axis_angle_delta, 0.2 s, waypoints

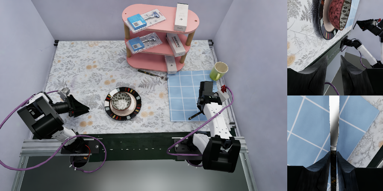R 186 -385 66, 26 -51 -82, -88 -48 1, 11. L 179 270 101, 39 -82 -41, 19 -36 91, 24. Camera -186 -13 970, 46 -3 -89, -2 -100 2

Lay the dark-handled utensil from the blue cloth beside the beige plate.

right position: 0.0 0.1 0.2; rotation: 0.66 0.10 -0.74 0.4; gripper: 0.0
left position: 0.0 0.0 0.0; gripper: 2.4
